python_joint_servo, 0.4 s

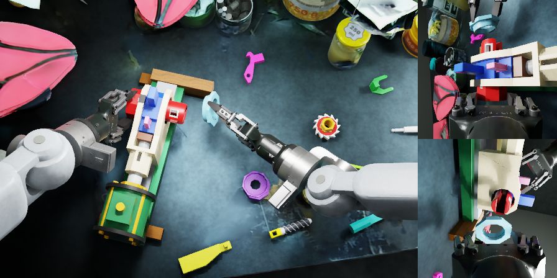R joints -13 37 -80 100 -30 -28 28, 511 -82 120, 79 58 -20, 5 26 96, 68. L joints -3 -35 71 -99 1 10 19, 561 81 126, 50 -53 -69, -64 32 -70, 56. Camera 91 33 1278, 30 -7 -95, -23 -97 0
right.servo_j([-0.228, 0.653, -1.393, 1.742, -0.524, -0.482, 0.481])
right.gripper.move(0.068)
left.servo_j([-0.056, -0.619, 1.241, -1.720, 0.016, 0.168, 0.330])
left.gripper.move(0.056)

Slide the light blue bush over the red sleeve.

right.servo_j([-0.476, 0.790, -1.230, 1.620, -0.430, -0.471, 0.765])
right.gripper.move(0.026)
left.servo_j([-0.056, -0.623, 1.242, -1.721, 0.015, 0.171, 0.334])
left.gripper.move(0.015)
